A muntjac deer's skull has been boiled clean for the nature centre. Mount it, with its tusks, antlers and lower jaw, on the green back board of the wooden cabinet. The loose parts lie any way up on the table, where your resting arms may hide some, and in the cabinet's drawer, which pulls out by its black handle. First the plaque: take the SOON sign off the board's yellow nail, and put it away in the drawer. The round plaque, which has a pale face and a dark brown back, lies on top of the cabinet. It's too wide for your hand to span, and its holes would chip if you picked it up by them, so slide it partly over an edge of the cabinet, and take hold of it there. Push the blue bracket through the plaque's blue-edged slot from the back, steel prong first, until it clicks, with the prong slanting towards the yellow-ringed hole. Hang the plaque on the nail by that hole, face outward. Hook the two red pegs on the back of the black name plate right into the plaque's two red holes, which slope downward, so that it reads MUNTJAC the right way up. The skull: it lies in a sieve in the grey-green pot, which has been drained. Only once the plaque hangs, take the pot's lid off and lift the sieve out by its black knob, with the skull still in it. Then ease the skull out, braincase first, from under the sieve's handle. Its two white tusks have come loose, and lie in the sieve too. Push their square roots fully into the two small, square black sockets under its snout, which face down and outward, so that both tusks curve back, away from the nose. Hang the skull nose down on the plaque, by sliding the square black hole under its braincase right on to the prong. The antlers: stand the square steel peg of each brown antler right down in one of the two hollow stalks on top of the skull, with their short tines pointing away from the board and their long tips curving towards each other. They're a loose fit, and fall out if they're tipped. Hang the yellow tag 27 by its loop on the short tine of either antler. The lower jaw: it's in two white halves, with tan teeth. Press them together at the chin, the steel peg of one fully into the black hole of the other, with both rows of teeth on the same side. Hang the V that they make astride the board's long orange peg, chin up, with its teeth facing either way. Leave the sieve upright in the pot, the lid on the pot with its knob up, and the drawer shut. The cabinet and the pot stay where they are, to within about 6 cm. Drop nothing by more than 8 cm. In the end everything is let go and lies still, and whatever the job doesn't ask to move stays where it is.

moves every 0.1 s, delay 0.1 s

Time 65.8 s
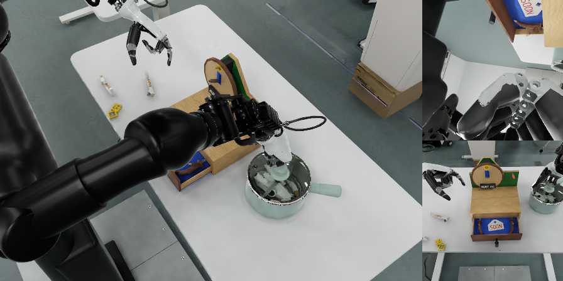C553 R536714403470569566593535505048e483628344 L462688453504548412596523517083e370641479

R516493481487478482500
R517494480487478481500
R517494481487478481500
R517494481487478482500
R517494481487478482500
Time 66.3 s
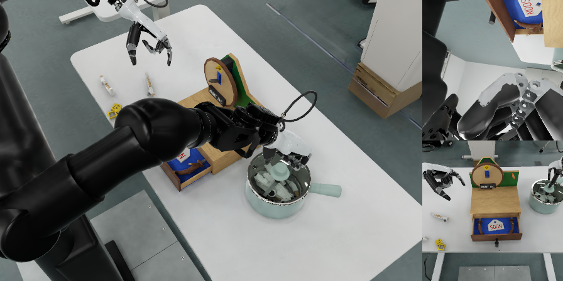C553 R546712390478592533592507540048e481622344 L462688453504548412596523517083e370641479

R508497490493488490500
R499499500499497498500
R499499502
hold
hold
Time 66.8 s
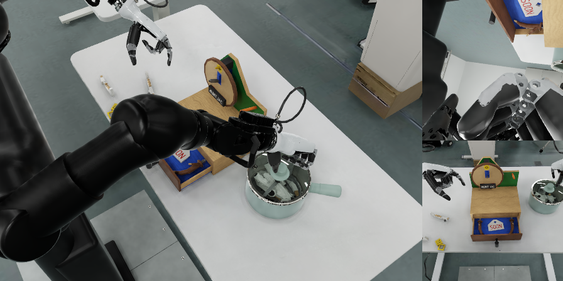C553 R549711386486597522585500553049e480621345 L462688453504548412596523517083e370641479

hold
R499510504
R497521507
R496524505
R497519503
R498510502500500500460
R499504501501500500460
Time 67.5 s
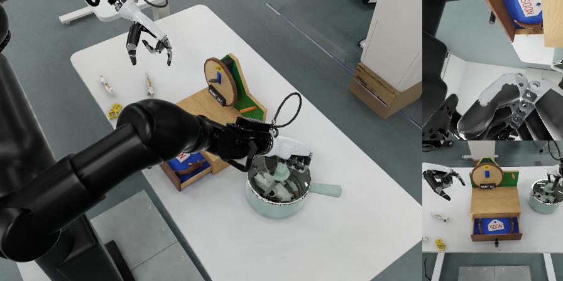C553 R548719389486597522585500553040e481625347 L462688453504548412596523517083e370641479

R500501500501500500473
R500501500500500500475
R500501499500501500475
R500501499500501500475
hold
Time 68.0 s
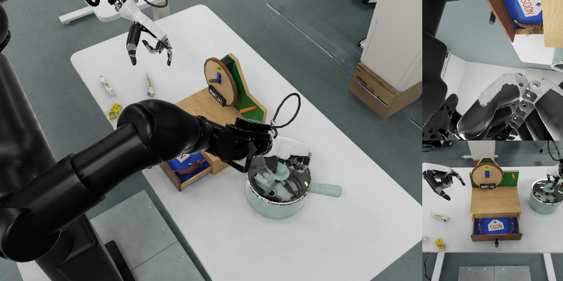C553 R548719389487597522585499553030e480625347 L462688453504548412596523517083e370641479

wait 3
R500489498
R500476497
R508469483501507499490
R515470469501514498490
R518476451500519499490
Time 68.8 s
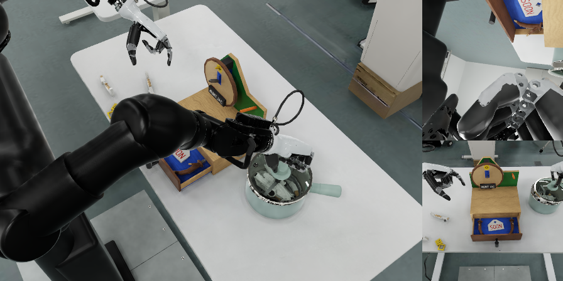C553 R548712384487597522588501547031e480620344 L462688453504548412596523517083e370641479

R520478444501522499490
R520487444501519499490e507492470
R517496450501515499490e509498471
R515511453501510500490
R514521456501504500490
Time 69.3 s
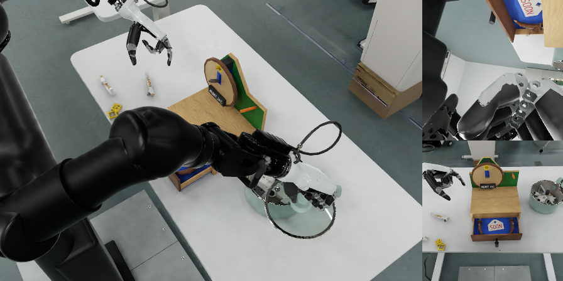C553 R557708358496597525598500518031e482617333 L462688453504548412596523517083e370641479

R512536460501497500490
R512548461500493500490
R508553464500493501490
R506551467500494501490
R504542478499496500490
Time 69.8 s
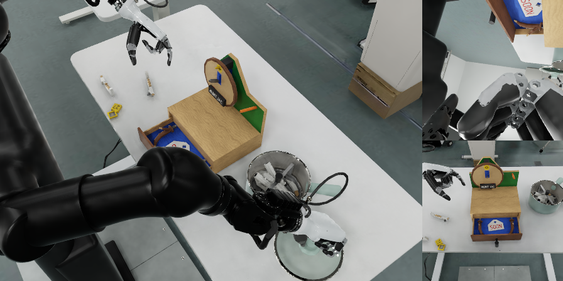C553 R562728340493596526596500527031e489630326 L462688453504548412596523517083e370641479

R502534487
R500522497
R500514499
R501505501e501506495
R502501501
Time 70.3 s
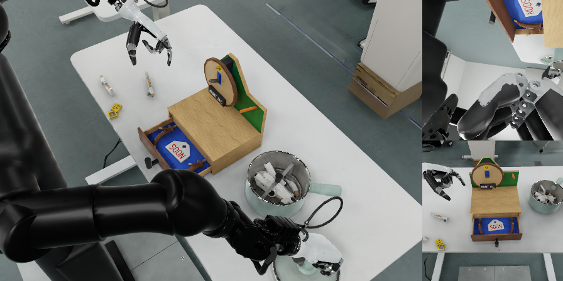C553 R562741336492597525596500530031e491642324 L462688453504548412596523517083e370641479

R503498496
R502498496
R502498498
R502498498
R502498498
R502498498
R502498498
R502498499
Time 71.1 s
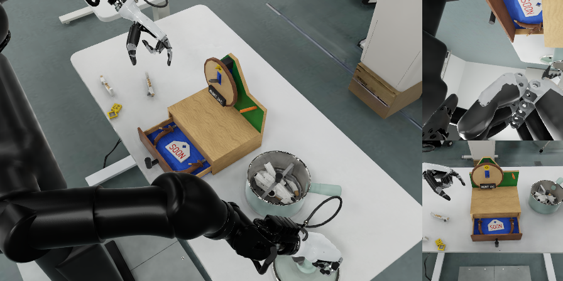C553 R562742336492597525596500529031e491643323 L462688453504548412596523517083e370641479

hold
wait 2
R501499500500500500522
R500499500500500500522
R500499500500500500514
R499501500500500500505
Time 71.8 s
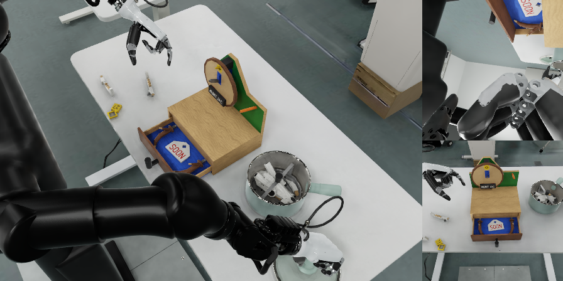C553 R563741336493597525596500529040e491642323 L462688453504548412596523517083e370641479

hold
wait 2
R499488501
R499474502500499500500
R499466516501494499500
R496466527501489500500
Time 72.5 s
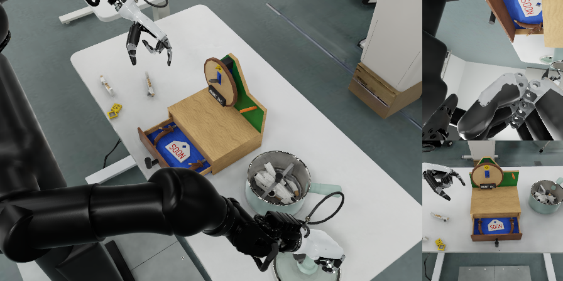C553 R562735337492597524595500531041e491637323 L462688453504548412596523517083e370641479

R491467543501482500500
R489467553501478500500
R487475558501476500500
R487482557501476499500
R486492556501476500500e499503511
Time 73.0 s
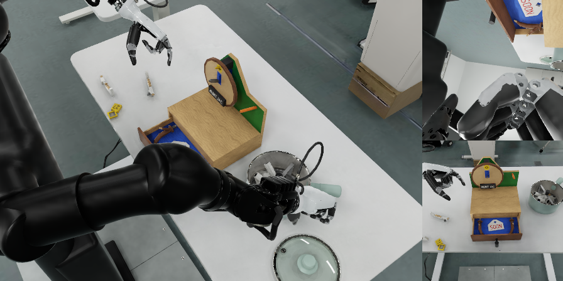C553 R557721359484597520578500562041e488627327 L462688453504548412596523517083e370641479

R486498556500477500500e501511513
R486506551499477500500
R484511555499476501500
R490509533499486501500
R495507510499496500500
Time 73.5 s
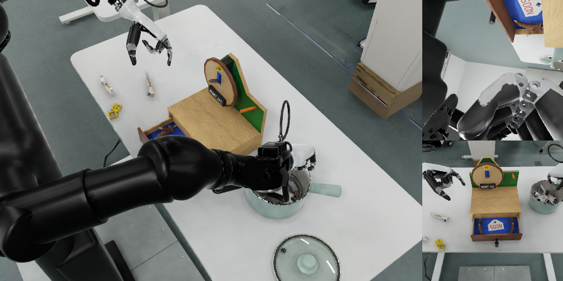C553 R550720386477597513547499588041e488632334 L462688453504548412596523517083e370641479

R498503500
R498501501
R498501501
hold
hold
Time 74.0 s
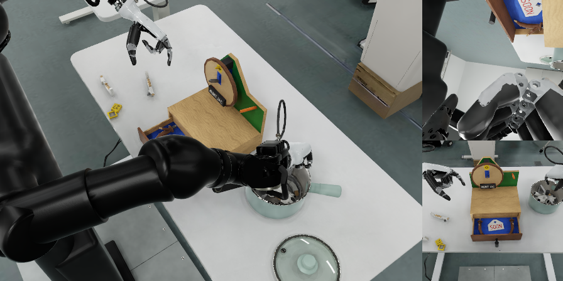C553 R549722387477597512546500589041e488634335 L462688453504548412596523517083e370641479

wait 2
R497511503500499500496
R494522504
R492525502
R493521502
R496511502500500501460
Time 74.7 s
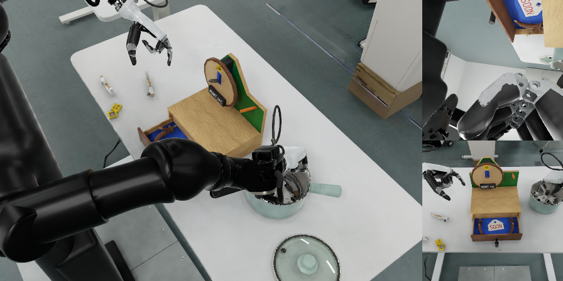C553 R548729388477597512545500589041e488638337 L462688453504548412596523517083e370641479

R498504501500500501460
R499501500500500500487
R500500501500500500487
R500501500500500500487
R500500500
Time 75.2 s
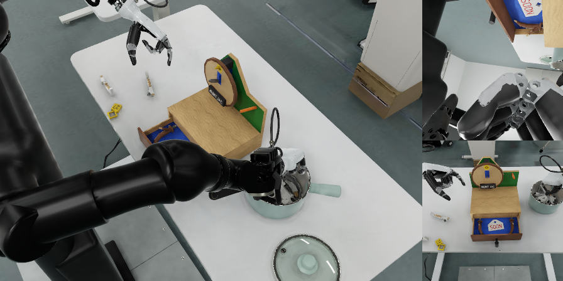C553 R547730389477597512545500589019e488639337 L462688453504548412596523517083e370641479

R499500500
hold
hold
hold
R500491500 L523499488512493501460
R500482500 L546497477524487503460
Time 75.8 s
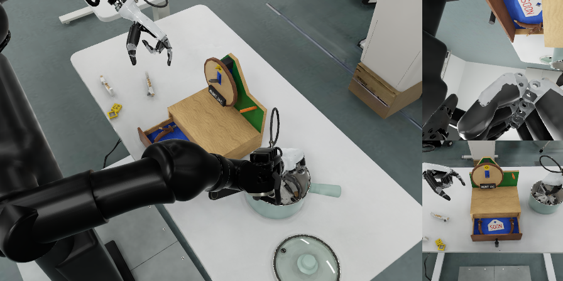C553 R547730389477597512545500589019e488638337 L464688453506551414595523521074e373639478

R502470501 L554494463528489503474
R504462501 L555496463529489504492
R504459501 L543503466521492503500e562451454
R504459501 L532507474516495501500
R503459501 L518516484510497501500
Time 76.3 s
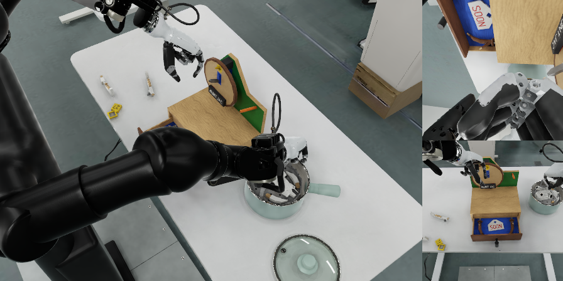C553 R546716389476596511545501590019e486628335 L488689439518582446586513549038e398625465

R502460502 L509521483503500500500e520494478
R492468508 L503515492e509493487
R483476513501502499490e491478495 L501504497
R473484519e489479498
R469488520501503499490
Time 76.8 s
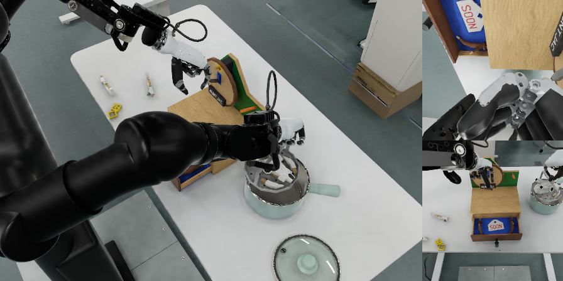C553 R541702392477597511546501589019e482616333 L492694434519585451585511551038e406620456

R465491523501503500490 Le502488489
R463491525500502500490 Le503485486
R464492524 L501498501
R463492524500501499490
R464492523500502499490
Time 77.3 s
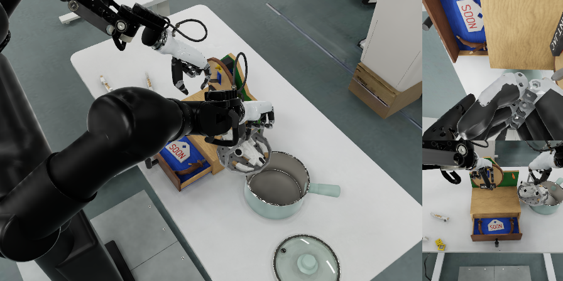C553 R522699403477596513551501586019e475608337 L492694434519585451585511551038e406616452

R464492522500502499490 Le502489488
R464493523500502499490e488493511 Le503487485
R464493523e488495512 L501499501
R466494521500502499490
R465494521500503499490
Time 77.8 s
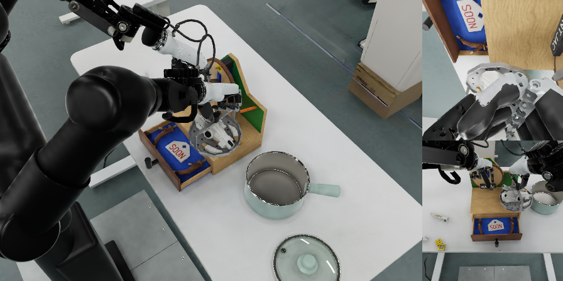C553 R503696414477596515555500583019e468604343 L492694434519585451585511551038e407613449

R479496513 Le501495493
R495498504 Le501495493
R502499501
R501499501
R501498501
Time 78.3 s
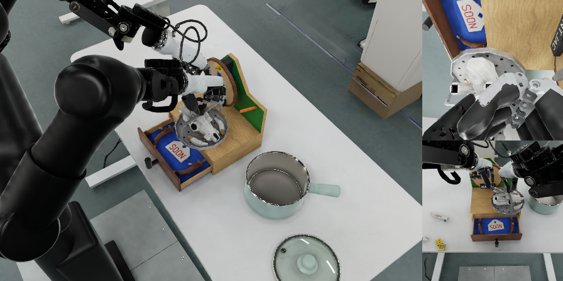C553 R496695419478596515556500583019e464603347 L492695434519585451585511551038e408612447

R501498501
R501499501
R501499501
R501498501
R501498501
R501499501
R501499501
R501498501
R501498501
R501499501
R501499501
R501498501
R501498501
R501499501
R501499501
R501499501
R501499501
R501499501
R501499501
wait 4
L501508496501499501500
L502516491
L500518490501499502500
L500514492e509502488
L500507495500500501465e505500491
L500502499501501501465
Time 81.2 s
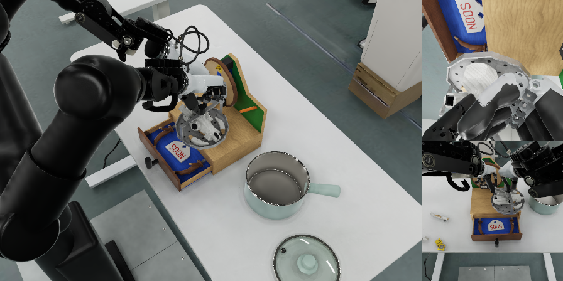C553 R496695419479597515556500583019e464603347 L493700430518586452584511552027e411614444

L500500501500500500489
L500500500500500500489
L499500500500500500489
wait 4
L500498501502500501490
L500496501503500503490
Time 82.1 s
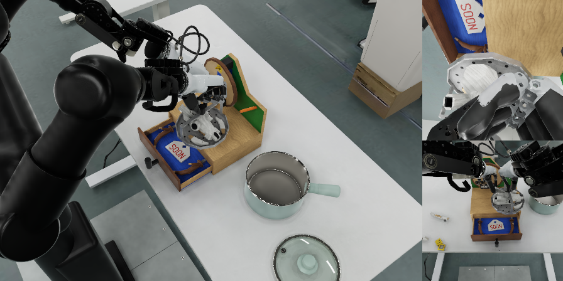C553 R496695419479596515557500582019e464603347 L493701430518586453584512552016e411613443

L499494501504500503490
L499493501504500503490
L497494503
L495496506e496491495
R501500499e506502496 L493497509e494490497
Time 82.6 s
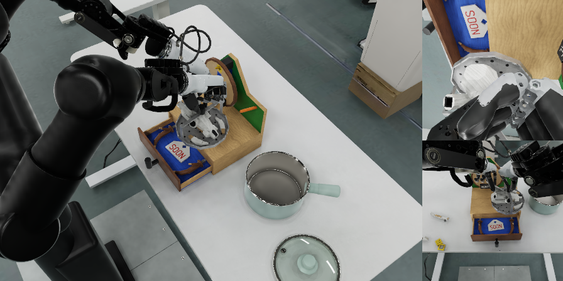C553 R496695419479596515557500582019e464603347 L491698431514589457584513553016e411611440

R502500498e507502494 L493496509
R506500493 L494497507499500499490
R508499492 L495498507
R509499491 L494499507498500498490
R510499490 L494499508498500498490
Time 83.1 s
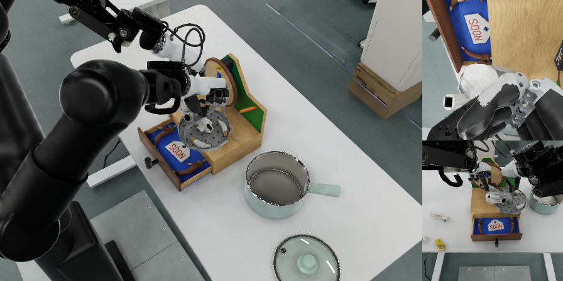C553 R498695417479597514556500583019e467603345 L488697435514589456584512552016e408608441

R511499489 L493499509e493495504
R511499489 L493499509499500499490e493494502
R510499488 L492499509
R510499488 L492499509499499499490
R511499489 L493499508498500499490
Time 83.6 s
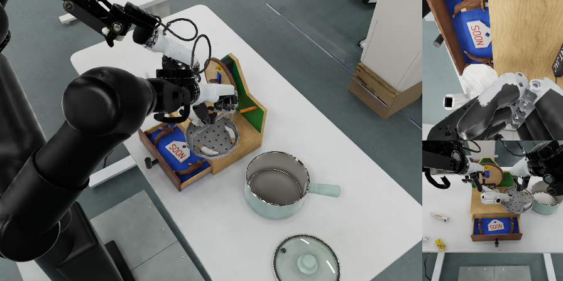C553 R503695411479597514556500583019e469603341 L485697439516588455584512552016e405606444

R510499490 L493499508
R509499491 L494499508499499499490
R508499491 L494500506
R505499495 L497500504
R502499499
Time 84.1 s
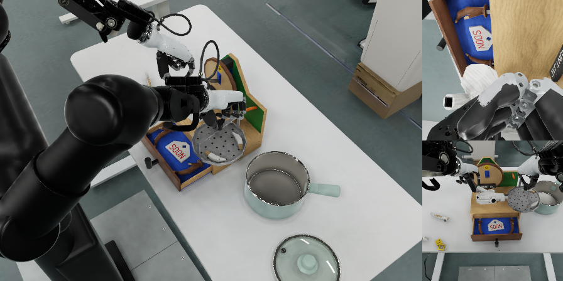C553 R508695406479597515556500583019e470603336 L481696443518586453584511553016e401606447

hold
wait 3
R496509485500497500490
R491519470500495500490
R489524463499496501490
R490522465500497500490
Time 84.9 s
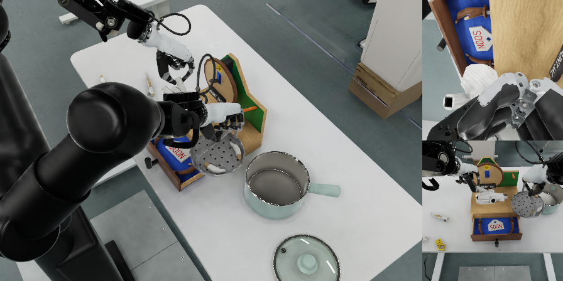C553 R506700398479597513552500585019e472603333 L481696443518586453584511553016e401605447

R492522465
R494523464
R498523464500504501490
R501523464500507501490
R505525462500510501490
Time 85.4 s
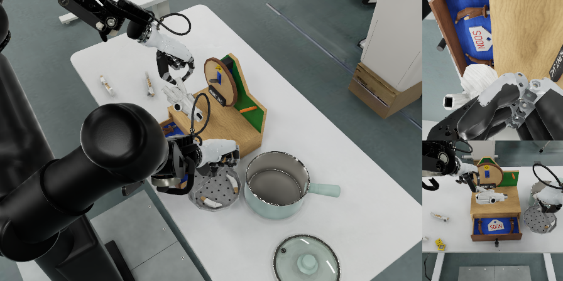C553 R504711380480597514553499585019e477606326 L481696443518586453584511553016e401605447

R508527459500513501490
R507527464500512501490e516522487
R505527471500509501490e516523487
R502527481500506502490
R500527489499503501490
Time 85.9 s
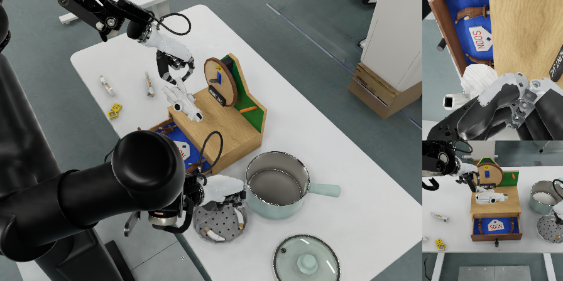C553 R508724363482597518567499575019e484615322 L481696443518586453584511553016e401605447

R499521497
R498515499e507515496
R499507500e504509492
R500504495
R500501497
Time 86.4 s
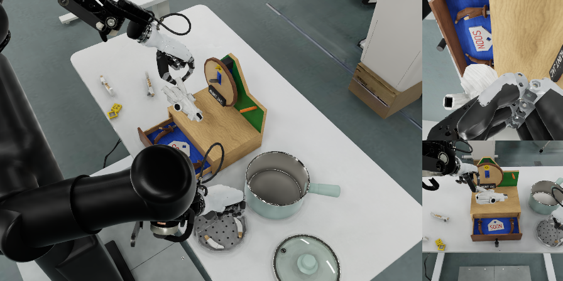C553 R508731362482597517567499574019e487623322 L481696443518586453584511553016e401605447

hold
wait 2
R500500499500501501540
R500500500500501500540
R500500500500500500540
R499500500500499500540
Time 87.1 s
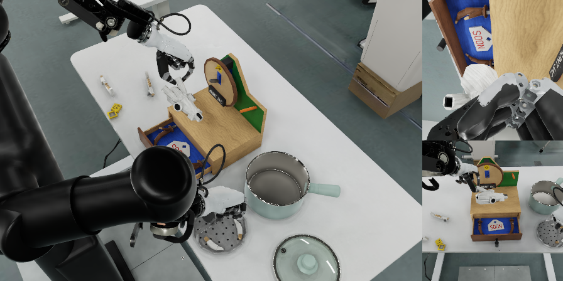C553 R508731361482597518568499573050e487623321 L481696443518586453584511553016e401605447

R499500501500499500530
R500501500500500500512
hold
hold
hold
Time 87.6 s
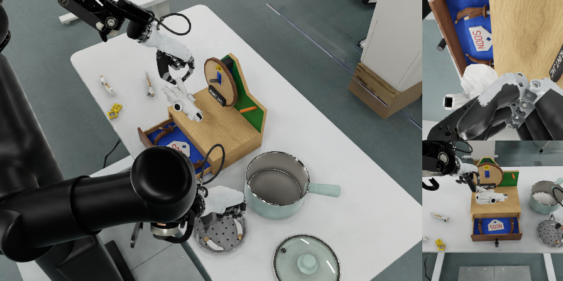C553 R508731362482597518568499573084e487623321 L481696443518586453584511553016e401606448

hold
R500487500 L497500491487498502490
R500474500500501501500 L495501481474495505490
R507482500504508502460 L495502480469494505490
R514497499507514503460 L496502479469494505490
R519520494509522506461 L495502480470493506490
R523534491512527508480 L495502479470494505490
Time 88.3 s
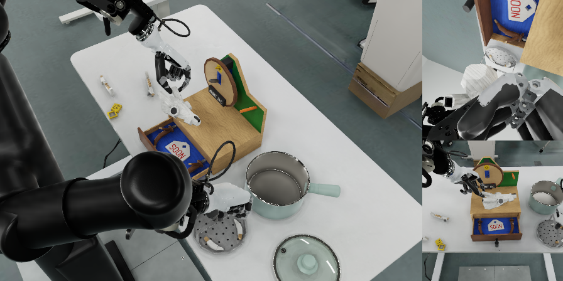C553 R512727362481594527578498562041e486621316 L478697433517557420577543547016e399613457

R521541487510527508494e513543488 L495502479470494505490
R518541486509525508500 L494503480470493506490
R509526487504514506500 L495503479469494506490
R500511491500503502500 L494503479469494506490
L494504479470494506490
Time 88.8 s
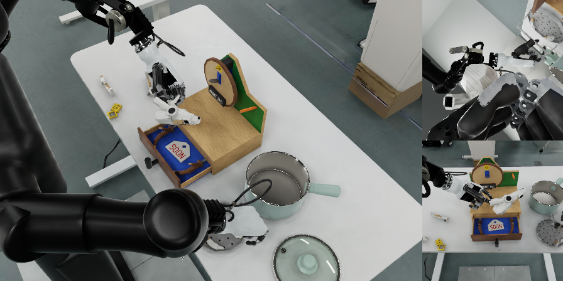C553 R521741358485587548596500529026e491636313 L476698422523508403567570522016e398627465

L494504478470494506490
L494504477469494506490
L493504476469494506490
L494504476469494506490
L494503476469494506490
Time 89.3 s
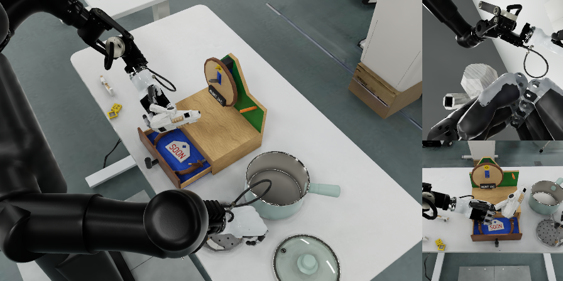C553 R521741358486587548596500530026e491637312 L473698411536458417559579486016e399645469

L493503476469495506490
L493504475469495506490e494550493
L494504475469494506490e491553489
L493503476468494506490
L493503475469495506490
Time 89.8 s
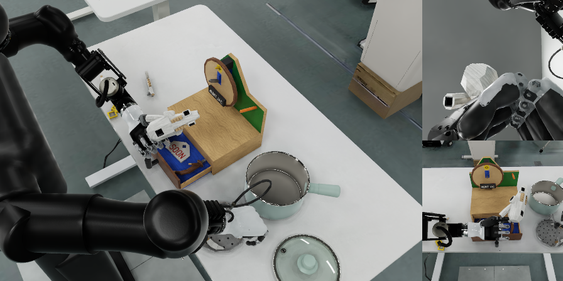C553 R521741358486587548596500529026e491637312 L470699399549425455555567450016e397668465

L493503474469495506490
L496501484481497504490e489533482
L498500493494500501490e490515494
hold
hold
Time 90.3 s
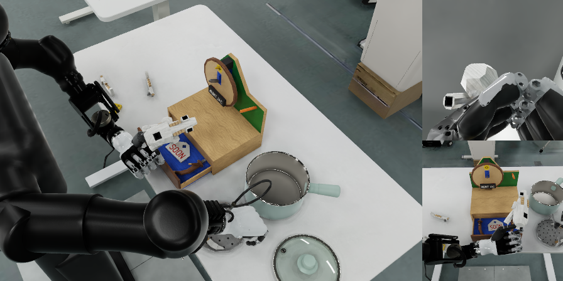C553 R521741358486587548596500529026e491637313 L468700392556419484555551434016e394684457

hold
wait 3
R499510505
R497519511500501501500
R494519511
R494514508
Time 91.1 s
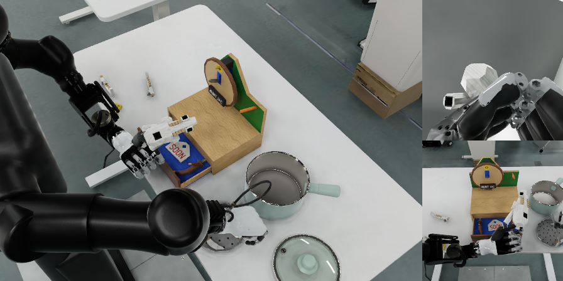C553 R521744360486586548596500528026e491640315 L468700392556419484555550433016e394684457

R497507505
R498502503
R499500501
R498501501
R497502501
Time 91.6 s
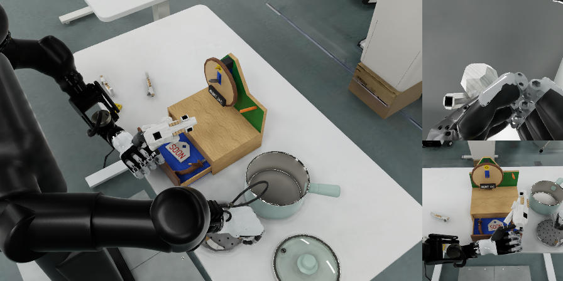C553 R520748361485586548596500528026e492643317 L468700392556419484555550433016e394684457

R496502501
R497502501
R497502501
R496501501
R495501500
